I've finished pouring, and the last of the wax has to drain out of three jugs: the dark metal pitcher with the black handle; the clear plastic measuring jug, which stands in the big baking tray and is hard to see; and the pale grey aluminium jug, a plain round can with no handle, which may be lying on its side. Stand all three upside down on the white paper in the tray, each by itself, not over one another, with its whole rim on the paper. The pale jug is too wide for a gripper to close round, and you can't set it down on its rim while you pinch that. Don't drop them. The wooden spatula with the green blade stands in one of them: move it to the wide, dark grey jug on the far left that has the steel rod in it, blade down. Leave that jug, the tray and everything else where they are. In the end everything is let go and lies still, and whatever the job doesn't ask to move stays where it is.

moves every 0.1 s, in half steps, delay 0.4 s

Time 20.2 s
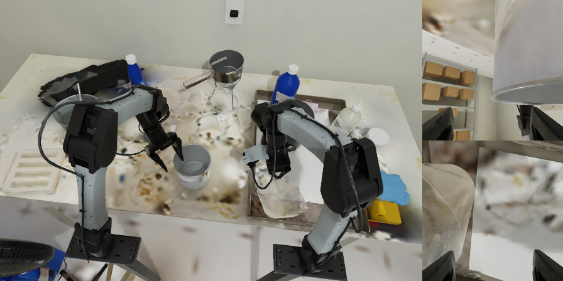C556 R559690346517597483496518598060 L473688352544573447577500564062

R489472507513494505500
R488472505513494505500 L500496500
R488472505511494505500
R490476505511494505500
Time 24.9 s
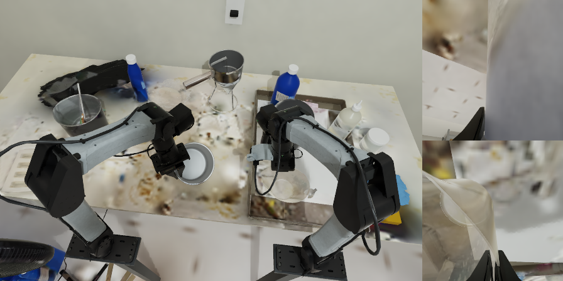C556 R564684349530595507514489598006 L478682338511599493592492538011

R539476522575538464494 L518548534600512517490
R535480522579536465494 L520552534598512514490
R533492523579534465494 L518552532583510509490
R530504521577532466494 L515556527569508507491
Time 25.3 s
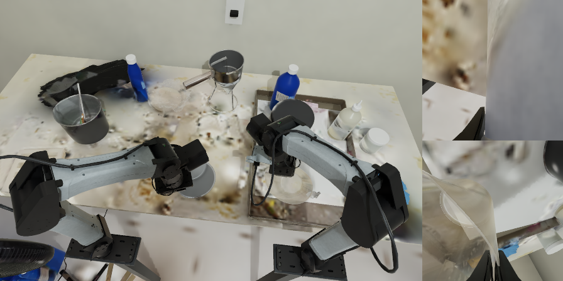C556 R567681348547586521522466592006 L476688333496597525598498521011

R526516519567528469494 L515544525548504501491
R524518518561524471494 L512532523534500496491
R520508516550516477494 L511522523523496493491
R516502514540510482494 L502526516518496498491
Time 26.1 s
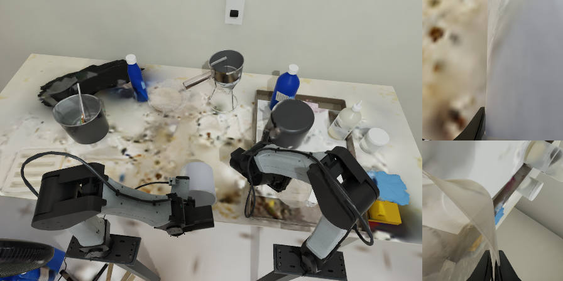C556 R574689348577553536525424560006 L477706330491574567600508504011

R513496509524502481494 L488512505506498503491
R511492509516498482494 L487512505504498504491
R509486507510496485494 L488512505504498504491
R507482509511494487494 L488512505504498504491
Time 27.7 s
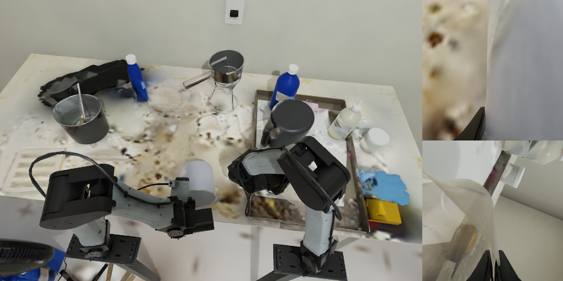C556 R576693350585535539516411543006 L477708332491569571600507505011

L496504496
L496504496
L496504496
L496504498
L496502498
L496502498
L496502498
L496502498
L496502498
hold
R500512500502502502494
R498522500
R500526500
R500524498502500500494
R498516500
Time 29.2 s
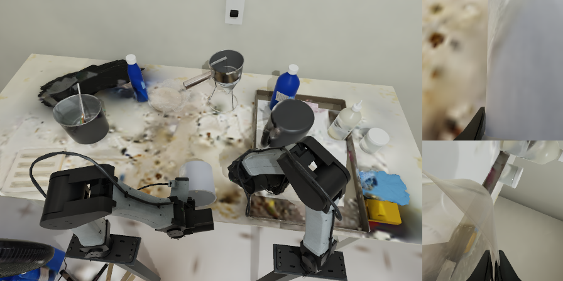C556 R576693350585534540516411543006 L477708332491569572600508505011

R496510502
R496506504504502504494
R498504504504502504494
R498504504504502504494
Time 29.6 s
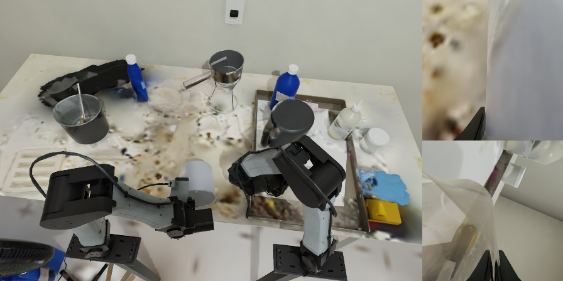C556 R577695349586534539514412544006 L477708332491569572600508505011

R498504504
R498502502
hold
hold
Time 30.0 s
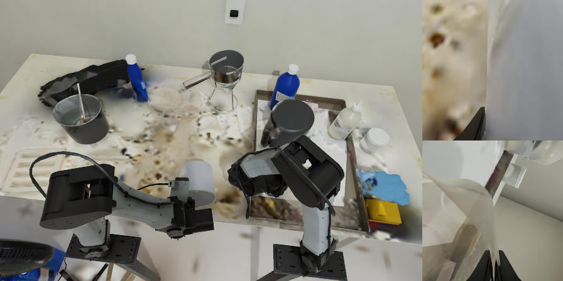C556 R576696349585534540515411544006 L477708332491569572600508505011

R500500500500500500540 L500500498500500500540
R500500498498500500540 L500500498500498500540
R501500494498502500540 L502492502504498498540
R501498492496504500540 L523474512513496487540
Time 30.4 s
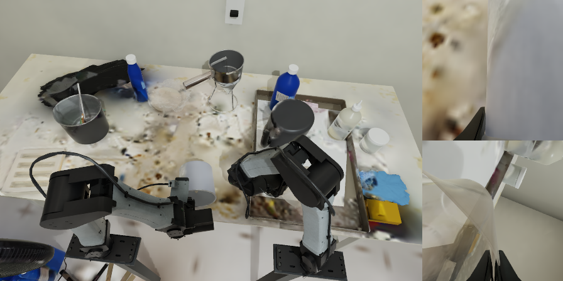C556 R576696349585534540515411543006 L477708332491569572600508505011

R491490477496510504540 L524456499513498487540
R482484464495518509528 L523440486511498489524
R467476451494530521511 L535406472500512482507
R462472444493540531500 L546378463487524475500
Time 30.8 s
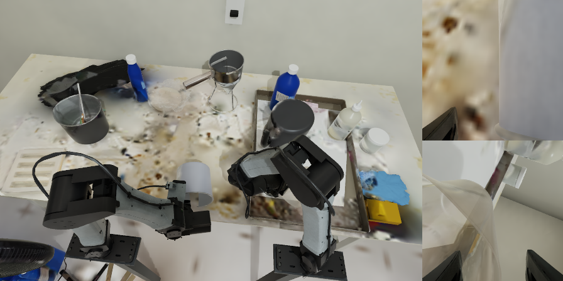C556 R576696349585534540515411542060 L472711329484573566598517505065

R477474452495554549500 L552346478471548457500
R494476462497562563500 L554328494460572444500
R507468473497568571500 L549322505455582432500
R510466481498570573500 L555320504458588424500
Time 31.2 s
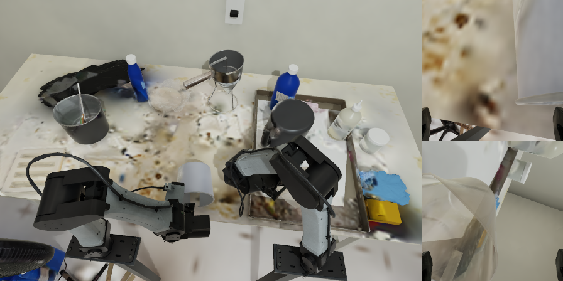C556 R571694347585540534526412539096 L470706325484576563598520502098

R509468487498568573500 L559340504463590421500
R505470491496564573500 L557356506469588417500
R510472499498564573500 L548388519477582414500
R513472509500562572500 L541410530484578411500
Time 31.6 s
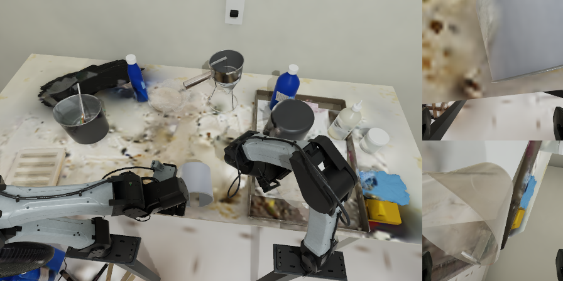C556 R569690345576564511561424522096 L471682324519589542597488479098

R520482518500564572500 L531456541493574414500
R525490527502564572500 L521488548501570417500
R536512536499564570500 L513532551504566423500
R541536544497564569500 L504566552506562427500
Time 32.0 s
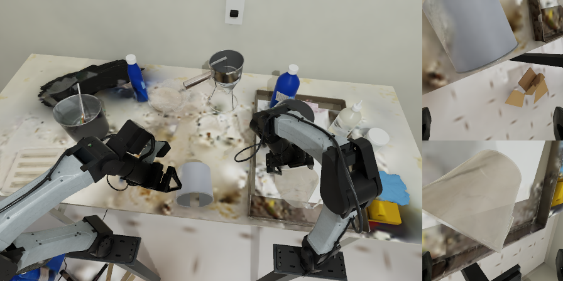C556 R573686348550586489585449490096 L472669328556583505579449466098

R545568545493562567500 L504600554505554435500
R548584549497562567500 L502622554506548441500
R541588546502554558500 L515616549512532461500
R535584541505546550500 L525602542520520480500
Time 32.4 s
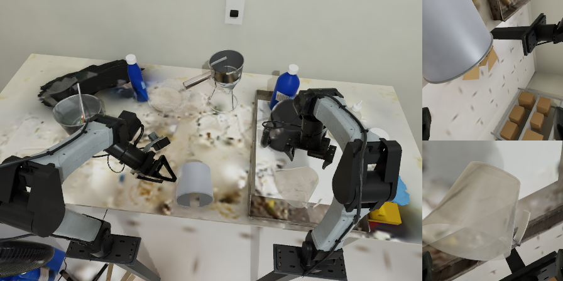C556 R583684354515597479585477453096 L471677334577556470548418468098

R518562532506530536500 L525558527525510491500
R507542527507518527500 L525538527526506497500
R500522522508508517500 L517522524522504498500
R500510516507504513500 L508514521518504500500
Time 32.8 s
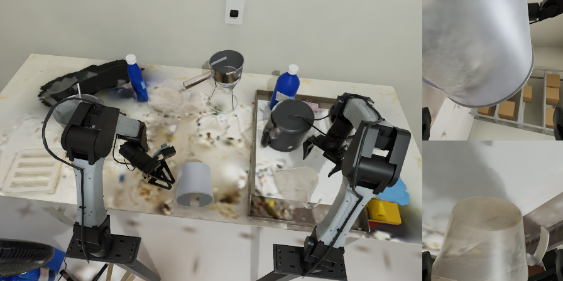C556 R595698358479594472565492425096 L471699339580531448523405479098

R497504512509502509500 L506512521518504500500
R497500512509500509500 L506512521518504500500
R495500511509500509500 L506512521518504498500
R493498511507500509500 L506512521518504498500
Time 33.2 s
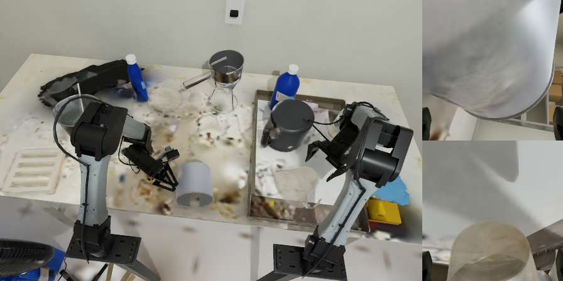C556 R598706360467590473557496418096 L474703340580530448520405476098

R493498511507498507500 L506512521518504498500
R493498509507498507500 L504510518516504498500
R495500509507498507500 L501510510510504501500
R497500506505498506500 L500506504506502501500
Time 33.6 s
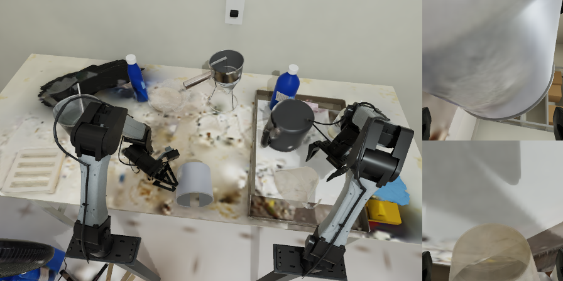C556 R599707361466590474556497417096 L474703340580531448520405476098

R498500504 L498506500
L498504498
L498502496
L498500496
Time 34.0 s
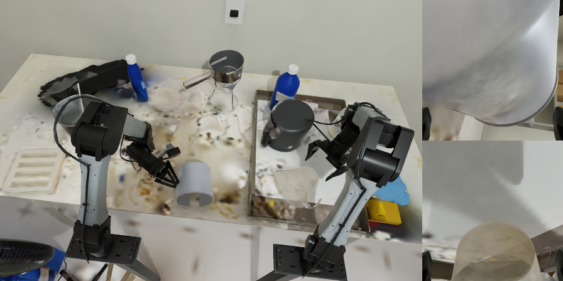C556 R598706361464590476556500417096 L475704343580533449519407470098

L498498496
L500498496
hold
hold
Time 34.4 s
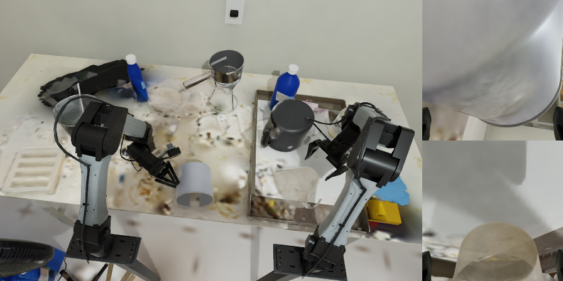C556 R598706362463590476557502418096 L474705343579534449519407468098

hold
hold
hold
hold
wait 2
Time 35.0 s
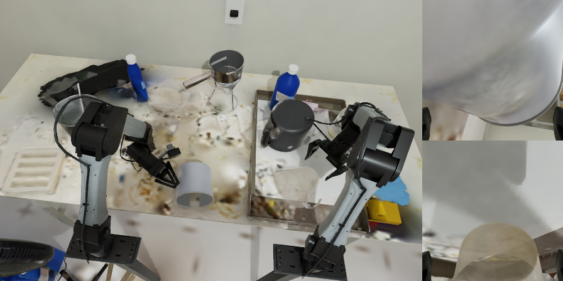C556 R598706362463590476557502418096 L474705342579534449520407469098

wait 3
R491524495502498498500
R481548490504496496500
R467548475
R458532468502498498500
R463506476504498496500
R472484485506500495500
R486478498510500495500
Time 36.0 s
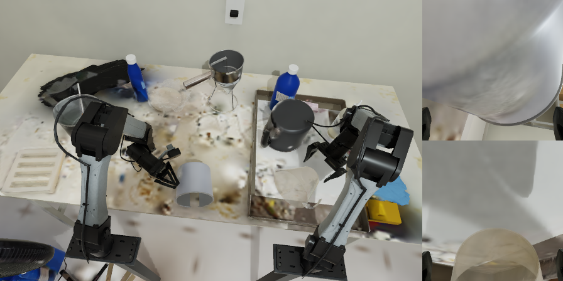C556 R596712359462589475557501418096 L474705342579534449520407469098

R492480501508500497500
R494486501
R494488501
R494488501
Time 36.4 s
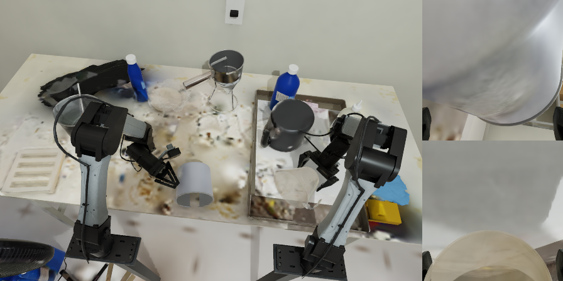C556 R591714354463589472559499419096 L474705342579534449520407469098

R494488501
R494488501
R496490502
R498496502
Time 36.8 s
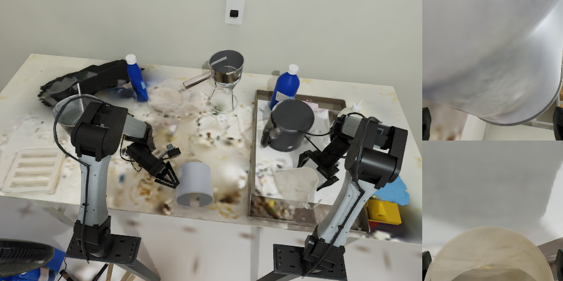C556 R591714355463589473559500419096 L474705342579534449520407469098

hold
hold
hold
R498498496498500500479
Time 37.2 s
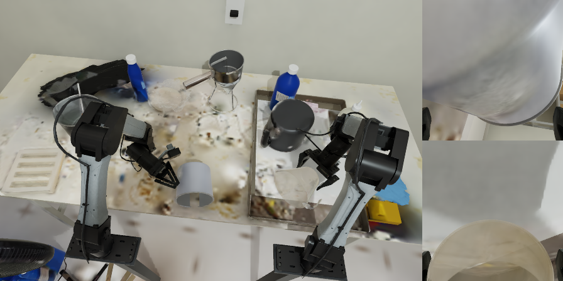C556 R591712355464590475559501419096 L474705342579534449520407469098

R497494494498500502479
R500470498502496502488
R502448502508490501488
R516420520536474496488
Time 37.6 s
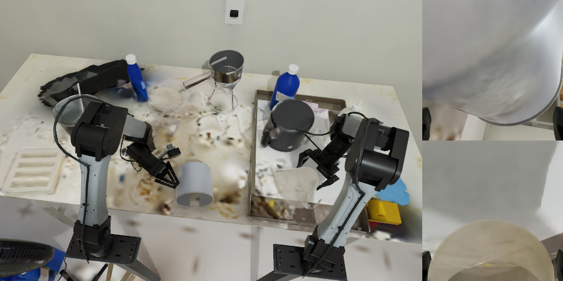C556 R590712355464590475559501419092 L474705342579534449520407469098

R528400539563458491490
R538400552583448487490
R542414556589442484490
R544436558589442484490
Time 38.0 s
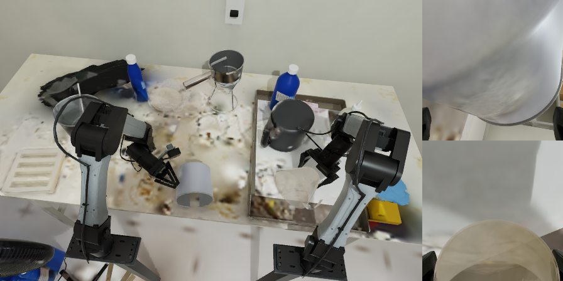C556 R590709355465591477560503420088 L474705342579534449520407469098

R543444564589442484490
R539448568593442484490
R540442574599440481490
R540446574602440479490
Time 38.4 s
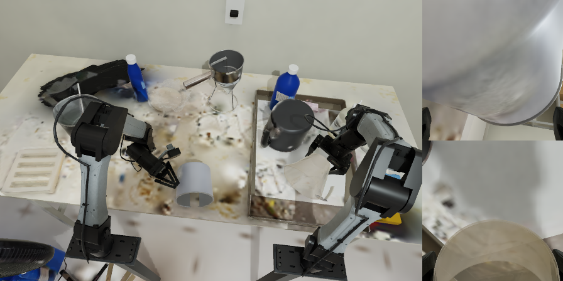C556 R594693361473596508577526441088 L474705342579534449520407469098

R540446576606440477490
R538452574608440474490
R538454572610440472490
R537460568612440472490
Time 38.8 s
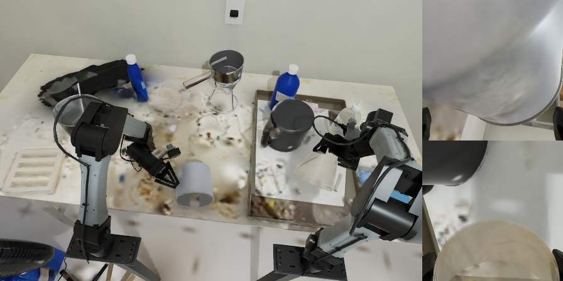C556 R600687365473588539589539474088 L474705342579534449520407469098

R537468564611440470490
R536490556606442473490
R533500547602444473490
R530508539590452478490
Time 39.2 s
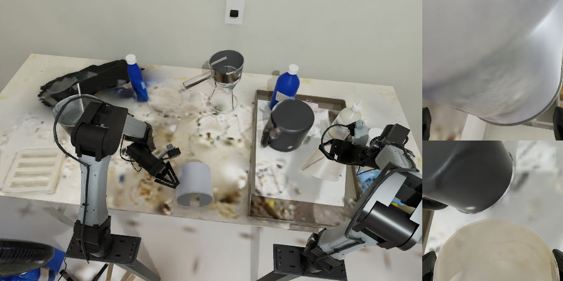C556 R605685371466567566593535513088 L474705342579534449520407469098

R527512531578460482490
R523514524555474486490
R522514520537484488490
R520508514525492491490
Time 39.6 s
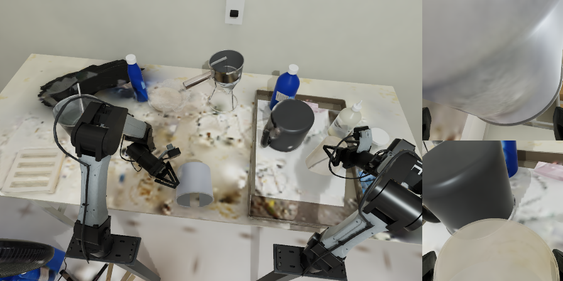C556 R610689377452539579588518545088 L474705342579534449520407469098

R517512510515494494490
R515508506512496497490
R515506504510498497490
R513504505508498497490
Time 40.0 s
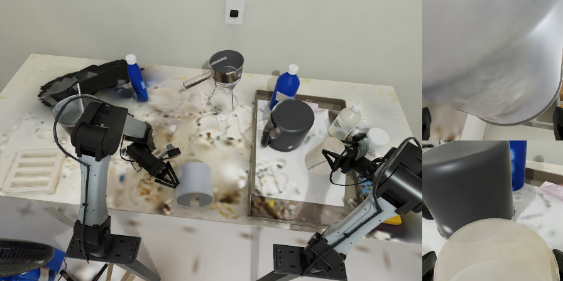C556 R612696379444525579583507556088 L474705342579534449520407469098

R512504503508500497490
R512504503508500499490
R512504503508500499490
R510504503
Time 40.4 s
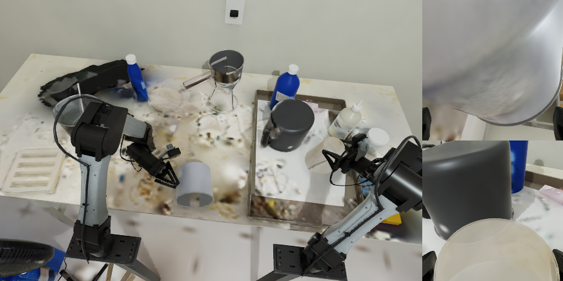C556 R612696380443523579582504557088 L474705342579534449520407469098

R506500501
R504500504
hold
hold
hold
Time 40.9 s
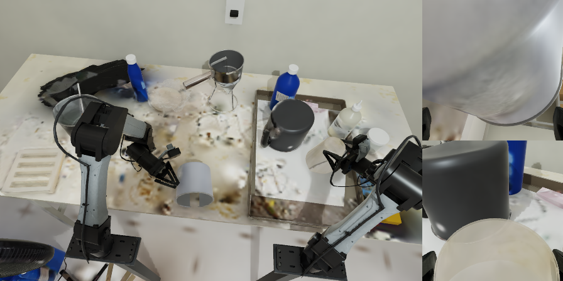C556 R614697380443521580582501558088 L474705342579534449520407469098

hold
hold
R498500498500500500514
R496502498498500500510
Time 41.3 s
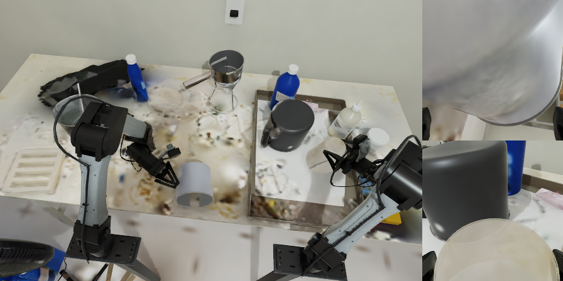C556 R614697380443521580582501558088 L474705342579534449520407469098

R496500496498500500508
R493500495496500502500
R489484491491500507500
R482468486485500510500
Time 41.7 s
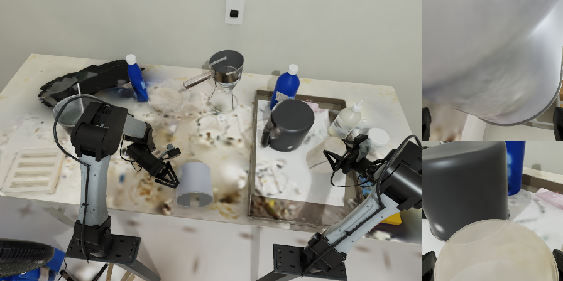C556 R614697380443521580582501558092 L474705342579534449520407469098

R459440474467498516500
R436414465454496517500
R390420445428490520500
R341444424404484524500
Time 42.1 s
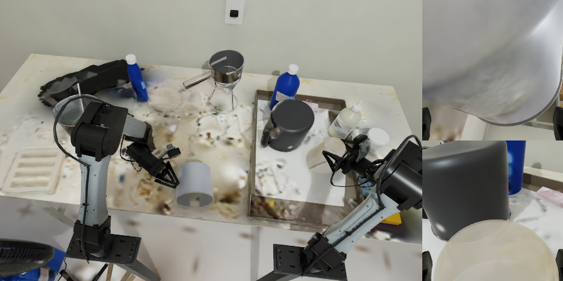C556 R613697380443521579582505558096 L474705342579534449520407469098

R322472416392482528500
R328484416388486526500
R343488420392490524500
R349484426396492521500
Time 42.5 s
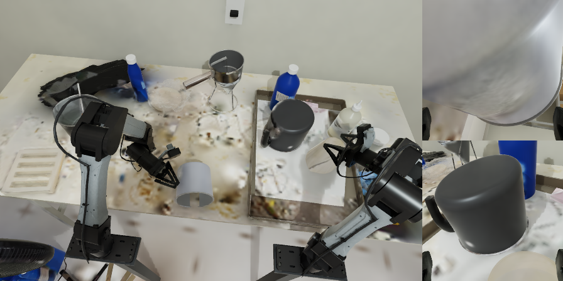C556 R605682377439531573579520557096 L474705342579534449520407469098

R350490430400492521500
R350494434404492520500
R349506438406490520500
R351516442406490522500
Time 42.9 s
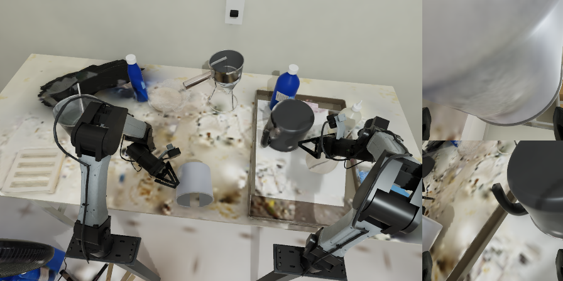C556 R578676369426550545567555549096 L474705342579534449520407469098

R349532446404490522500
R347534446406490526500
R346534450408488528500
R346536456415488529500
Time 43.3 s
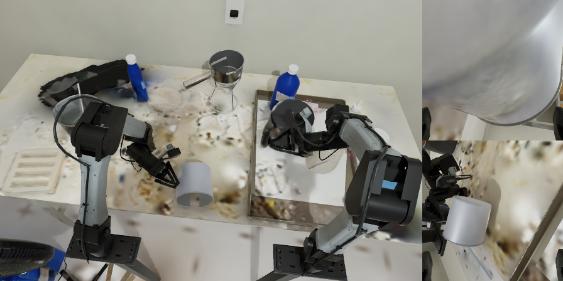C556 R552674362417554514556579526096 L474705342579534449520407469098

R353544463425488528500
R362552467432488525500
R395560479458492519500
R427566492479494512500
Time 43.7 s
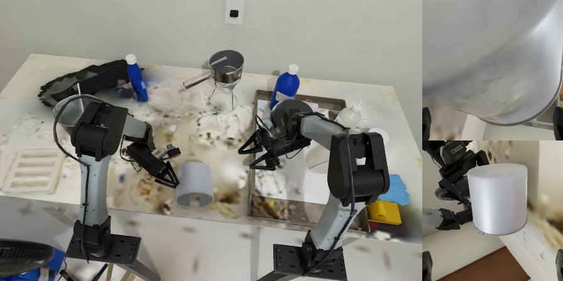C556 R527682354411543482545589490096 L474705342579534449520407469098

R465548494492498505500
R489534487496498500500
R498518482
R500510482
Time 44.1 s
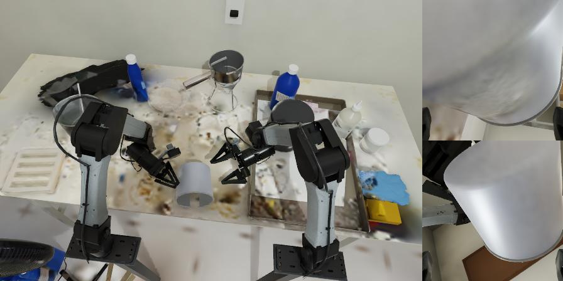C556 R505695349411525463538585465096 L474705342579534449520407469098

R500510482494498499500
R502508480494498499500
R502508480494498499500
R502508478494498497500
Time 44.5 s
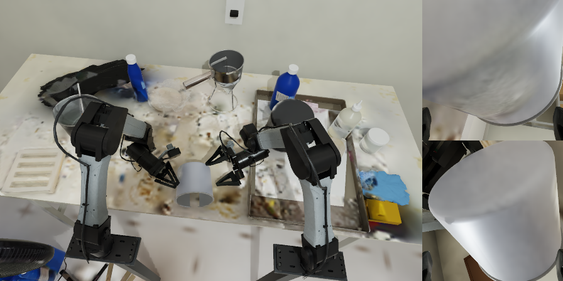C556 R504698350410524464537586465096 L474705342579534449520407469098

R500506482494498499500
R499502490
R498498496
hold
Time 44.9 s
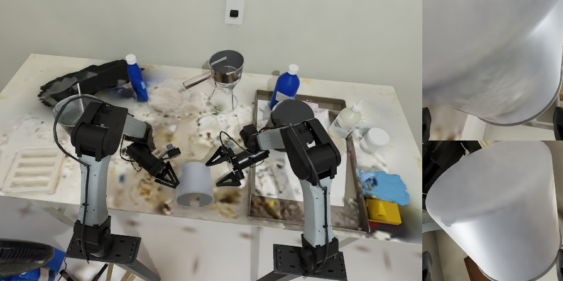C556 R504699349410524464538586464096 L474705342579534449520407469098

hold
R486506503502502500500 L508508501
R473510511504504502500 L518516502504500500500
R465520508506504501500 L528522503
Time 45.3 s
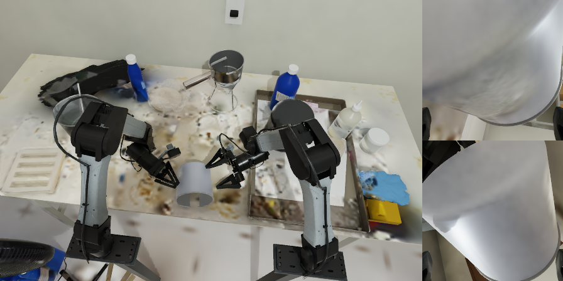C556 R504699348410524463538585463096 L474705342579534449520407469098

R461522510506502501500 L533528507
R471518509506502501500 L529524507502498498500
R479520506504502500500 L523524510
R481514496502498500500 L524516518507496491500
R479508492500496500500 L531508523510494483500
